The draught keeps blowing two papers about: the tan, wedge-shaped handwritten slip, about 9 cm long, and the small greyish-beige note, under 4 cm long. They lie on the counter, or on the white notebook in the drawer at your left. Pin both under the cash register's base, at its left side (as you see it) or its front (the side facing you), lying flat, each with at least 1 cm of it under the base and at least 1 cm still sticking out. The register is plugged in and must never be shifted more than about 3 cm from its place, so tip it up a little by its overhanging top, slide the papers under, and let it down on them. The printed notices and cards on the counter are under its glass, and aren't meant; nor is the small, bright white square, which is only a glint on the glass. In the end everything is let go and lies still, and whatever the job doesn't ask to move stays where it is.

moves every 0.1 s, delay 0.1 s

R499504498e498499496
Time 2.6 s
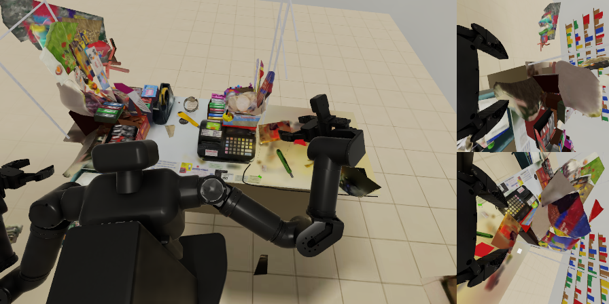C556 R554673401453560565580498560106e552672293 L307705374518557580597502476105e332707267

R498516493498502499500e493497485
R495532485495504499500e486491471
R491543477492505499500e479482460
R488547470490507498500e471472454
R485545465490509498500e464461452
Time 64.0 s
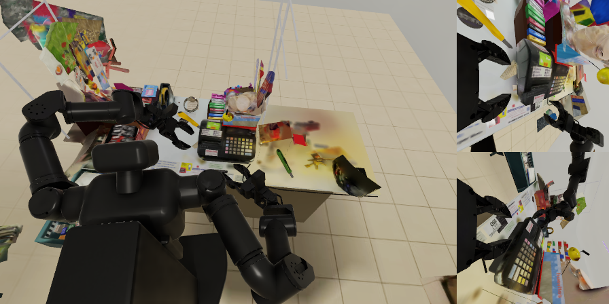C556 R497721377436524573575503566059e525662260 L454721416571570493491499400080e340648379

done
